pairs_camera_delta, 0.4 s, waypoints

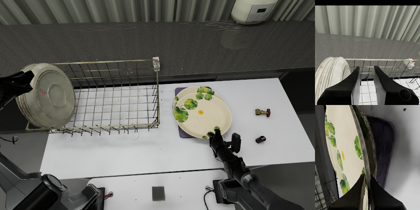R 266 150 822, -11 -38 92, 10 92 39, 4. L -438 -99 546, 14 -67 73, 98 2 -17, 23. Camera 865, 0 -47 -88

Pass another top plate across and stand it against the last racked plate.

R: position x=+1 y=-34 z=-23 rotation rx=+4.0 ry=-1.2 rz=+3.8 grip=-3 | L: position x=+33 y=+1 z=+3 rotation rx=+0.2 ry=-6.6 rz=+6.7 grip=+1
